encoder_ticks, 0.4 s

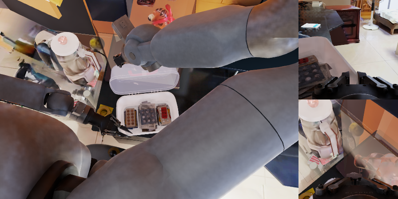R joints 51 51 -111 118 103 -14 16, 430 -42 270, 32 43 -85, 80 -60 0, 0. L joints 22 -53 73 -89 -29 -15 16, 194 -126 89, -11 -91 -41, -99 12 0, 16. Camera 60 -241 908, 35 8 -93, 23 -97 0
2631,2633,789,3390,3225,1884,2228,0,2297,1446,2883,1031,1716,1880,2229,16

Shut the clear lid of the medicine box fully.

2629,2613,769,3433,3205,1895,2252,0,2297,1445,2883,1032,1714,1880,2230,0
